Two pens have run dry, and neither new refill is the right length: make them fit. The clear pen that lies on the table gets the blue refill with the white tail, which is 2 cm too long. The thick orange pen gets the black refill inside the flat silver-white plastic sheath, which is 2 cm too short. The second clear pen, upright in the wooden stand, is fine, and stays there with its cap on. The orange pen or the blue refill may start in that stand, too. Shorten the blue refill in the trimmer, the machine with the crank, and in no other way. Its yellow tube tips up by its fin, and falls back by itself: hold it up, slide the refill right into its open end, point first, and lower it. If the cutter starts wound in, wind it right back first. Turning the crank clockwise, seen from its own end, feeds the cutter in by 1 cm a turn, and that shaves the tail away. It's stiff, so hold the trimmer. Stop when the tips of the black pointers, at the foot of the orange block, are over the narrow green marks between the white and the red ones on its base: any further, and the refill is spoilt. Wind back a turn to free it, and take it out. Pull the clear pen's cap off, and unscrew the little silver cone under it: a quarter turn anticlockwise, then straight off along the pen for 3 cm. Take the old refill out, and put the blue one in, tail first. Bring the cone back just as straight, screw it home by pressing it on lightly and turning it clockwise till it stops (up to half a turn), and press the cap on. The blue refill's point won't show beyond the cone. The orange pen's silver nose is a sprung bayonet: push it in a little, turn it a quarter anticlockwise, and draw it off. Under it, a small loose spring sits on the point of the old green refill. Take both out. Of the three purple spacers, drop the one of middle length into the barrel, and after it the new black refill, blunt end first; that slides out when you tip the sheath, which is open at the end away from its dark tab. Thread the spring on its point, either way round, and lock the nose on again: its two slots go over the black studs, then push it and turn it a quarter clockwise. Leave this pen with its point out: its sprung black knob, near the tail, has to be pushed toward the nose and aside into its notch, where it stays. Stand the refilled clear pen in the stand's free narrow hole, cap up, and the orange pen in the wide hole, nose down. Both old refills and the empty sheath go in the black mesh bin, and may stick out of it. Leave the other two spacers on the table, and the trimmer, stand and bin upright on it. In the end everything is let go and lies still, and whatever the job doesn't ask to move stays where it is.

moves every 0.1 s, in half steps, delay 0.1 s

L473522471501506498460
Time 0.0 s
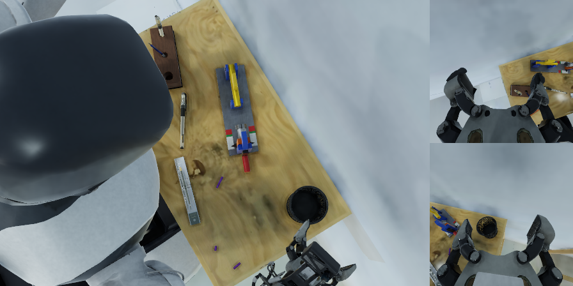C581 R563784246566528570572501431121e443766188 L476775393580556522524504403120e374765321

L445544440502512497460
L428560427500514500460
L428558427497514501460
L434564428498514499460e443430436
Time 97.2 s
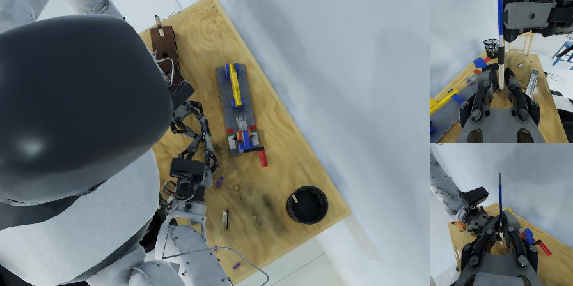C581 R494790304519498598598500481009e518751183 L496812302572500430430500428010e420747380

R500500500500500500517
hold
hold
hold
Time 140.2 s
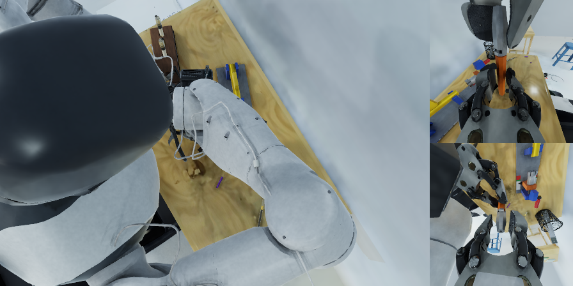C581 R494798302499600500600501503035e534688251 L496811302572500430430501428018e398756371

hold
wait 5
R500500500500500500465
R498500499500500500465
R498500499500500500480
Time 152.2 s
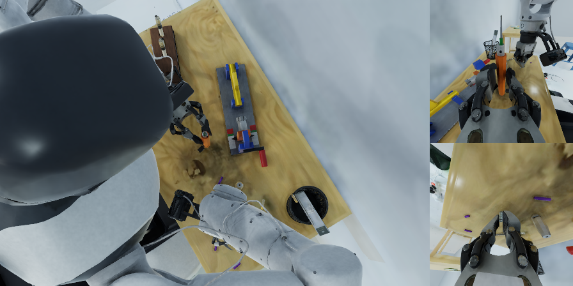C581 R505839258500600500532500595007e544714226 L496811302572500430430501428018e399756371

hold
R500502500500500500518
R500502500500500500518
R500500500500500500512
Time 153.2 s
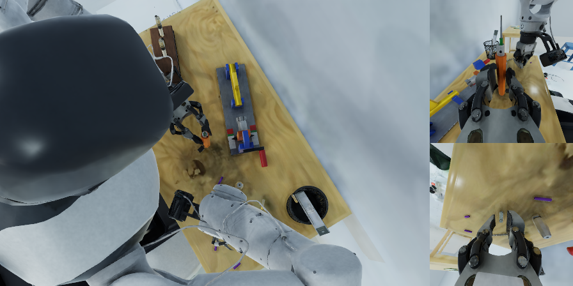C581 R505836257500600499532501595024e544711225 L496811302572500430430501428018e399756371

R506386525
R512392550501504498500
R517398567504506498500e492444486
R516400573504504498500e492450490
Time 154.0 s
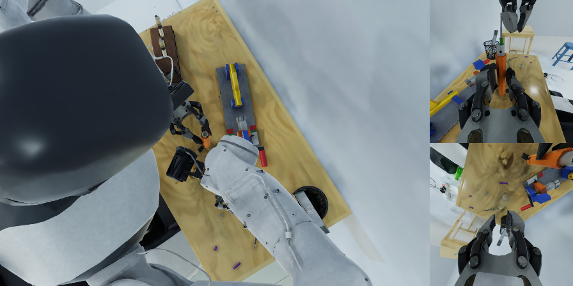C581 R507795279500600499540501592024e540687226 L496811302572500430430501428018e399756371

R475432590502508497500
R455450595502510497500e479490583
R438484584501508498500e481514592
R430510574500508500500
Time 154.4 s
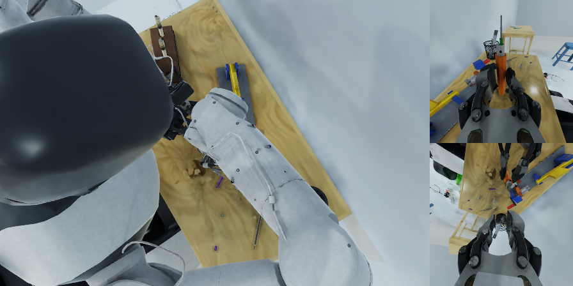C581 R499785297502600500547499588024e536683239 L496811302572500430430501428018e399756371

R455538538
R487554513
R501548498
R499532497e507530504
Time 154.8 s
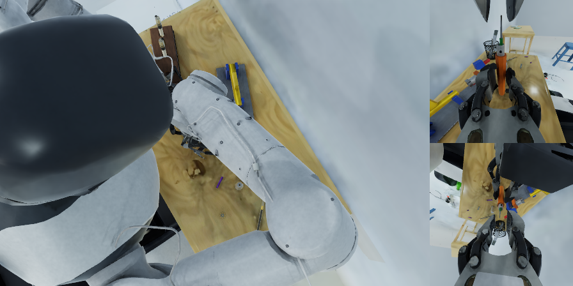C581 R494793302502600499548500588024e534688250 L496811302572500430430501428018e399756371

R498516499e507520500
R498506499
hold
hold
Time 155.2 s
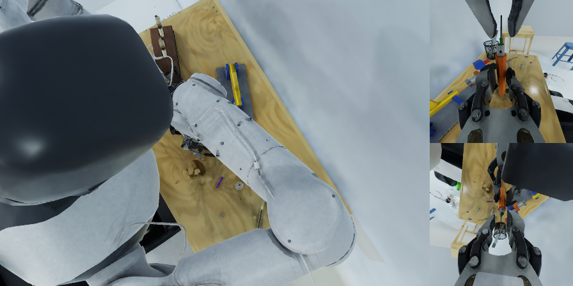C581 R494795302502600499548500588024e535691250 L496811302572500430430501428018e399756371

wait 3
R500500500500500500477
R500500500500500500477
R500500500500500500489
hold
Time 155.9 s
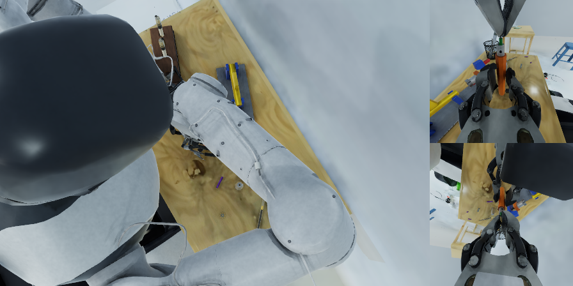C581 R494795302502600499548500588003e535690249 L496811302572500430430501428018e399756371

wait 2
R500452500
R497404501
R497382505
R498382503e493444463
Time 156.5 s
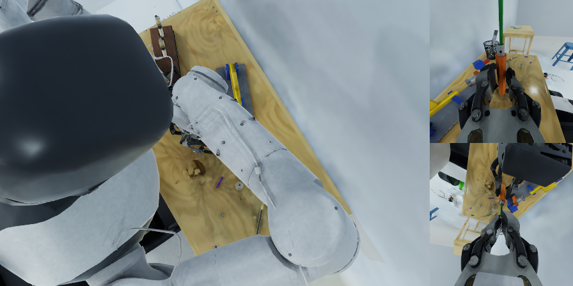C581 R493780302501600498548501587004e534683245 L496811302572500430430501428018e399756371

R498382503e487444464
R497384505
R528432482504508498498
R558482456507516497498
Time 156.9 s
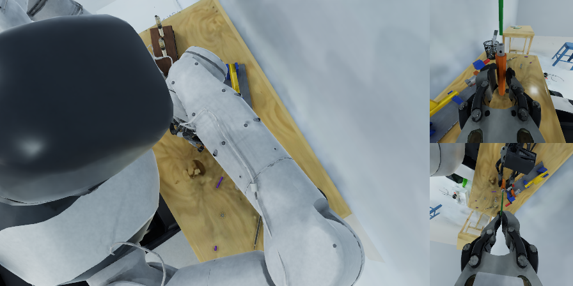C581 R495759301502600500550500587004e533674235 L496811302572500430430501428018e399756371

R573520432506520499498e519500401
R576534427504520500498e515510396
R579540422503522499498
R576540423504522500498
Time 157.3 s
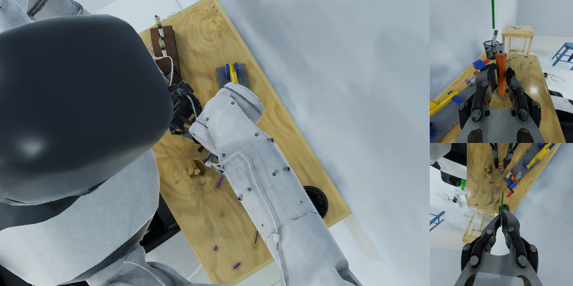C581 R512765287503600503562495578004e536676216 L496811302572500430430501428018e399756371

R575542424504522500498
R574542423504522500498
R572542422503522502498
R572542425503522502498
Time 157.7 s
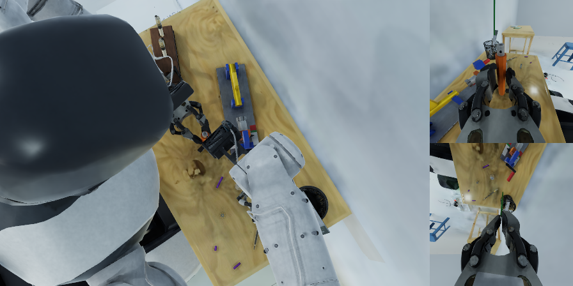C581 R528773272505600506573492568004e535686194 L496811302572500430430501428018e399756371

R573542428506522501498
R572542429506522501498
R559534440503520502498
R547528451503516502498
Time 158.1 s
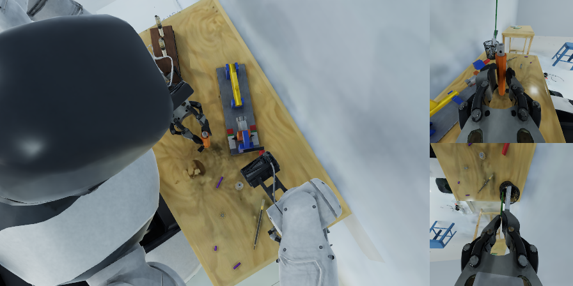C581 R543781258507599509582489556004e530695179 L496811302572500430430501428018e399756371

R531520470502510501498
R517514480502508501498
R507506493
R500502496
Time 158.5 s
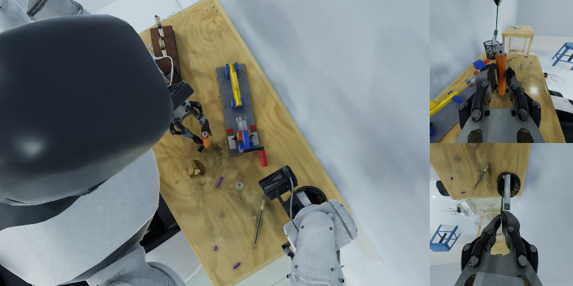C581 R548784254507599510585489551004e527699174 L496811302572500430430501428018e399756371

hold
hold
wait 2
R498540503
R496578507
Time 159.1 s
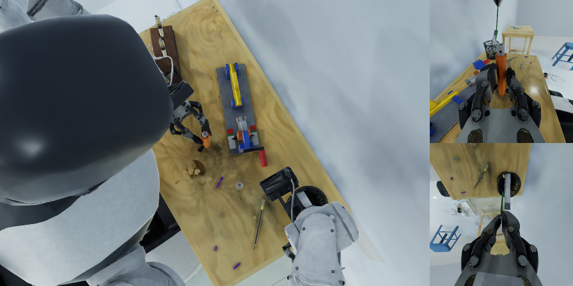C581 R549786254508599511585487551004e528700175 L496811302572500430430501428018e399756371

R494592501
R498586503
R501570503
R499558502
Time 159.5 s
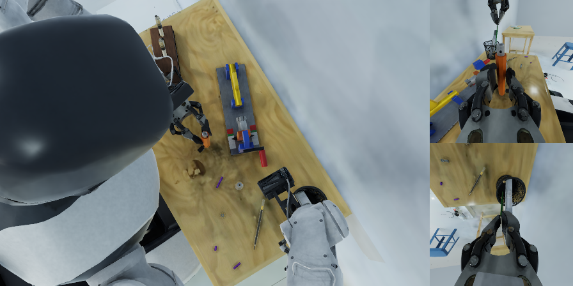C581 R549803256507599511585488551004e532702180 L496811302572500430430501428018e399756371

R502538501
R500524500
R502512501
R500506500
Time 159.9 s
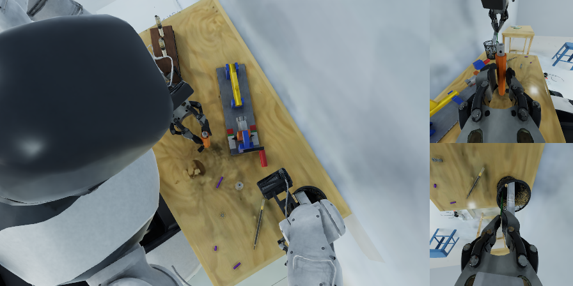C581 R549808256507599510585489551004e534703183 L496811302572500430430501428018e399756371

hold
hold
hold
R500500500500500500526
R500500500500500500526
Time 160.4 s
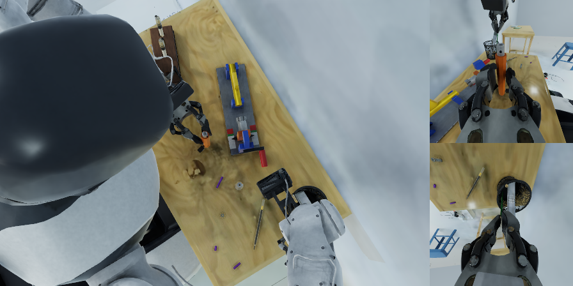C581 R549808256507599510585489551010e534703183 L496811302572500430430501428018e399756371

R500500500500500500518
hold
hold
hold
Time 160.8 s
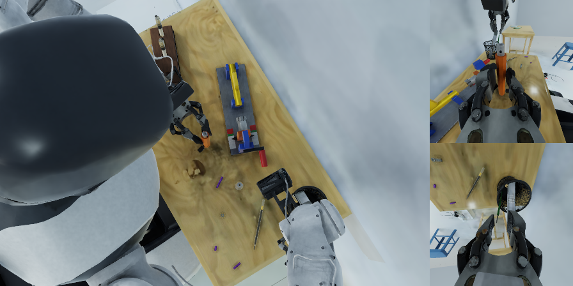C581 R549808256507599510585489551028e533703181 L496811302572500430430501428018e399756371

hold
R496460491501504503500
R492418479501510506500
R490428463508528510500
R486456447512544515500
R481472432511548521500
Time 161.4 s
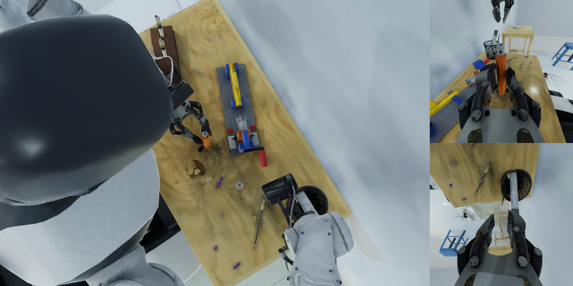C581 R546796247501599512594495534028e523706170 L496811302572500430430501428018e399756371

R482472435513548520500
R480482441510550518500
R477490446508550517500
R468514457500550514500
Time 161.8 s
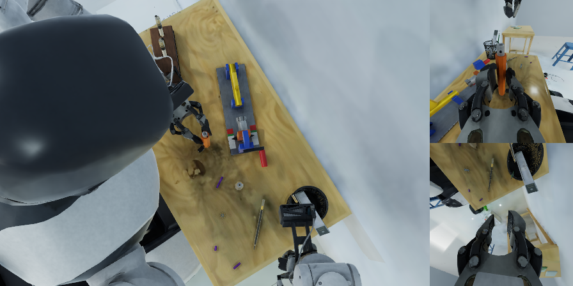C581 R542793233492598519600508498028e507716157 L496811302572500430430501428018e399756371

R460536466495552511500
R444564480486546510500e490490494
R439584488480544509500e528470508
R435594495476538509500
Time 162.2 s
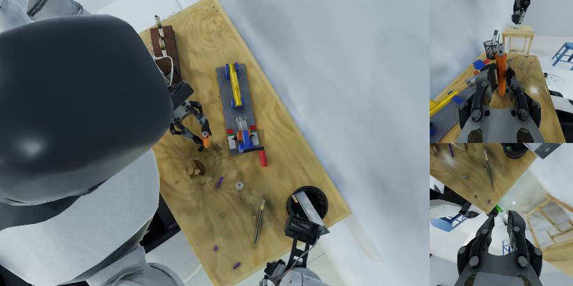C581 R534805229494599514591511459028e504718156 L496811302572500430430501428018e399756371

R433598498476536509500
R436596500476532509500
R439594495474532508500
R449578494478524505500
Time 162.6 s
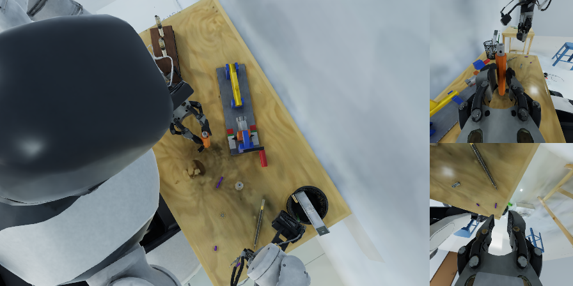C581 R522824230492600500574506433028e521713167 L496811302572500430430501428018e399756371

R455564496482518506500
R472542499491514504500
R481526500493508503500e510522518
R491512499496504502500
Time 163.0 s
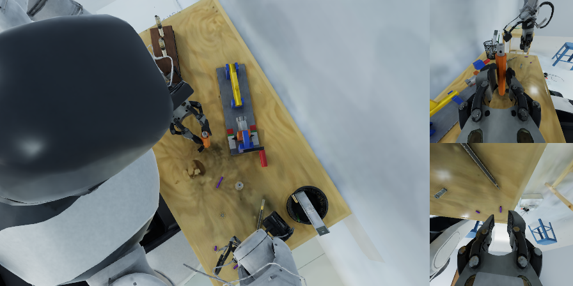C581 R517834229490599492567501426028e531715178 L496811302572500430430501428018e399756371

R494504501
hold
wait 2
R498522499
R497546498500502500500
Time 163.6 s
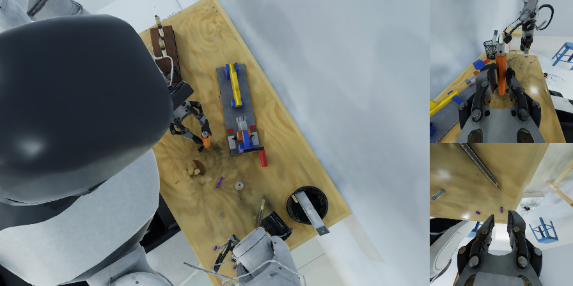C581 R516836230489599492567502425028e531717179 L496811302572500430430501428018e399756371

R496540495
R495526497
R500512500
hold
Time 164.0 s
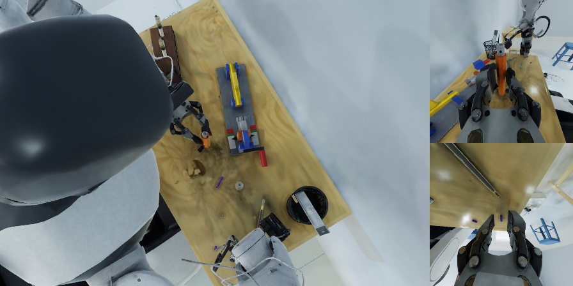C581 R516842229489599492566501425028e533720182 L496811302572500430430501428018e399756371

hold
hold
R500500500500500500473
R500500500500500500473
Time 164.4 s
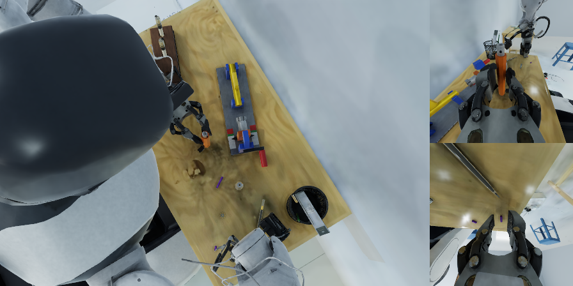C581 R516842229489599492566501425015e533720182 L496811302572500430430501428018e399756371

R499500502500500500485
hold
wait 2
R501466503504500498498
R500430507506498494498
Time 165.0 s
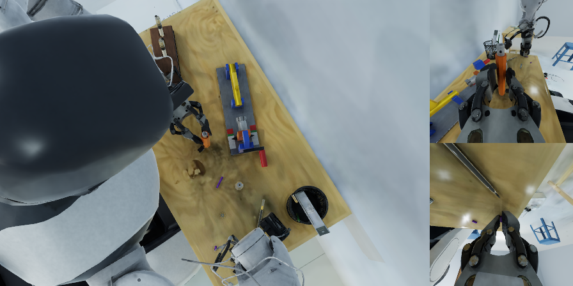C581 R515839229489599492566501425004e531719180 L496811302572500430430501428018e399756371

R501440536522490483498
R500466561537482474498
R489478564540478473498
R487480563540478473498
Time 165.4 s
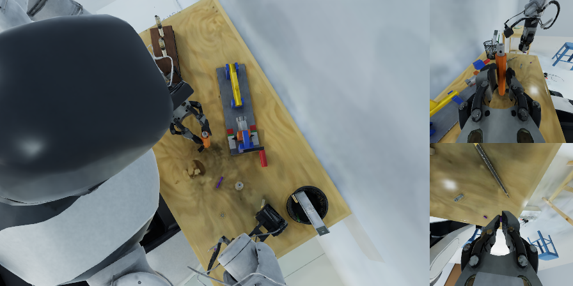C581 R517830240507599514575505434004e526716173 L496811302572500430430501428018e399756371

R485480559539480475498
R486482557539480475498
R485482559540478473498
R483482558537478474498
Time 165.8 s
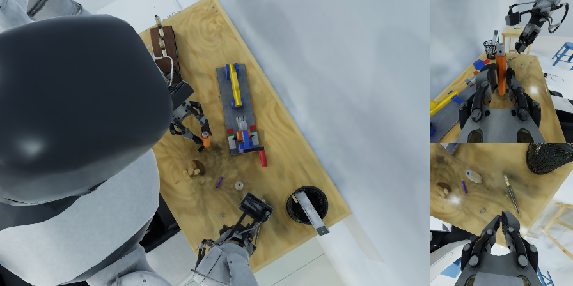C581 R516825254523586546586505449004e524718170 L496811302572500430430501428018e399756371

R477470563539480475498e500526507
R473460570541480476498e503530511
R465446575539482479498
R461436577535482482498
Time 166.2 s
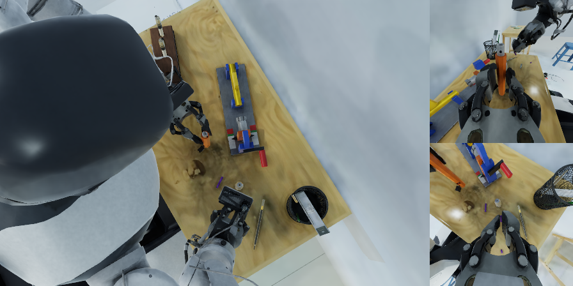C581 R512816269529563572593501462004e525723173 L496811302572500430430501428018e399756371

R458426580535484486498
R457424577533486488498
R455422576532488490498e505532522
R455420576531488491498e502536523
